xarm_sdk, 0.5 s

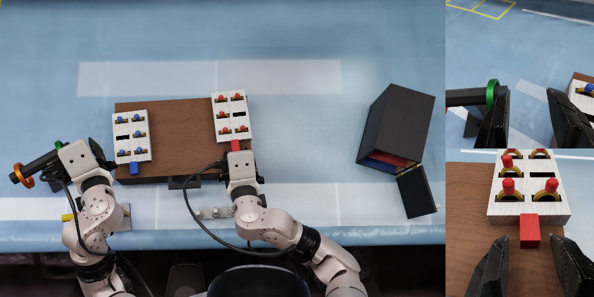R 325 4 85, 87 10 -48, 12 -99 1, 34. L 318 302 156, 77 42 -47, 48 -88 0, 33. Camera 98 33 940, 27 0 -96, 0 -100 0
right.set_servo_cartesian([324.7, 3.8, 84.6, 178.5, -61.5, 8.3])
right.set_gripper_position(347)
left.set_servo_cartesian([318.4, 302.0, 156.5, 180.0, -61.8, 28.5])
left.set_gripper_position(332)

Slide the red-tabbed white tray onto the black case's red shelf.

right.set_servo_cartesian([336.0, 5.5, 81.8, 179.4, -62.0, 7.4])
right.set_gripper_position(0)
left.set_servo_cartesian([318.3, 302.0, 156.3, 180.0, -61.8, 28.5])
